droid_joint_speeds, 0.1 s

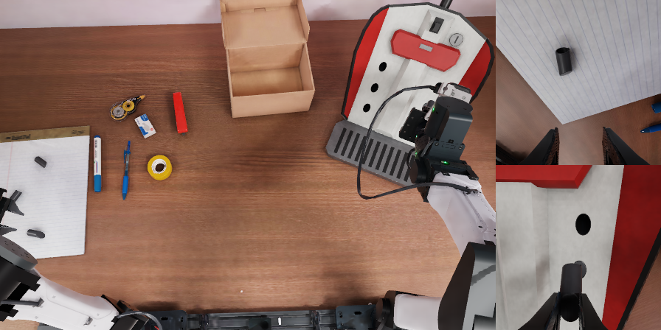R joints -12 86 44 7 11 8, 406 -362 146, 75 -33 -57, -42 -91 -2, 13. L joints 52 112 89 -79 9 -18, 213 487 104, -1 -26 -96, 95 -31 8, 29. Camera 18 25 913, 35 -1 -94, -3 -100 0

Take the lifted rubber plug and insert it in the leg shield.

[-0.01, 0.11, 0.04, 0.07, -0.04, -0.02, 1.00, 0.11, 0.22, 0.03, 0.13, 0.00, 0.11, 0.70]
